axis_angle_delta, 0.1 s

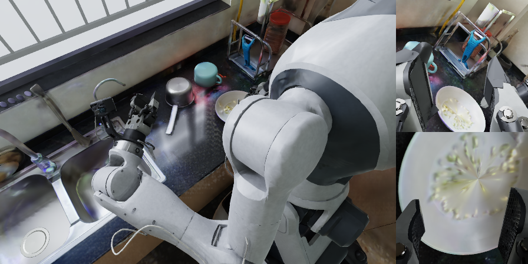R 250 -87 107, 28 34 -90, 92 17 35, 59. L 344 282 340, 59 -79 14, -69 -41 60, 37. Camera -65 440 813, 42 -34 -84, -63 -78 0

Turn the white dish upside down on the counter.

right position: -2.5 -1.8 -1.4; rotation: -0.41 0.91 -0.09 5.5; gripper: 5.8
left position: 0.0 0.0 0.0; rotation: -0.90 -0.08 -0.44 0.1; gripper: 3.8
